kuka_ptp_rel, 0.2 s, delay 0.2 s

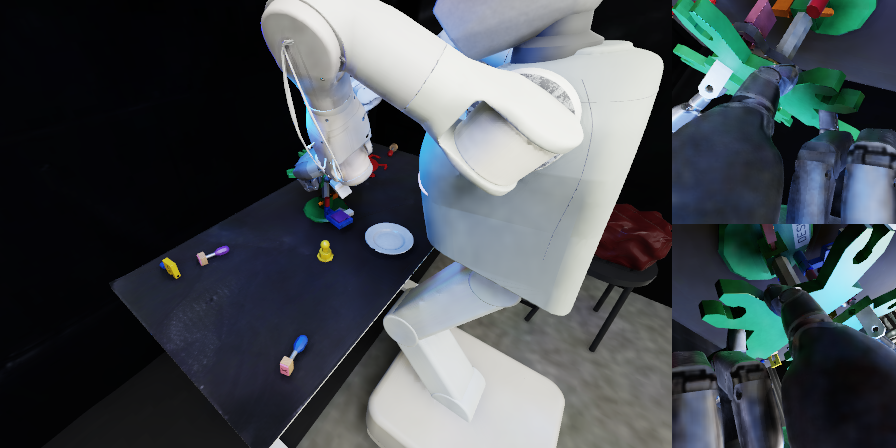R joints 108 -25 -41 63 -71 3 25, 559 -80 178, -13 24 -96, -87 -50 -1, 31, tips -48 -74 201, -46 -116 202, -26 -75 100, -5 -78 93, 13 -85 83. L joints 130 -23 -67 118 -21 -56 -23, 458 93 175, 27 -44 -86, 86 51 1, 32, tips -44 76 196, -44 117 198, -25 77 99, -4 79 94, 15 84 84. Camera -80 660 622, 51 -60 -62, -77 -64 0

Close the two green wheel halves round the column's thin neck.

R: PTP_REL {A1 -0.57, A2 -0.30, A3 1.11, A4 0.04, A5 -0.90, A6 0.47, A7 -0.32}
R: GRIP(0.0)
L: PTP_REL {A1 -0.01, A2 0.04, A3 -0.04, A4 0.06, A5 -0.02, A6 -0.06, A7 -0.03}
L: GRIP(0.0)
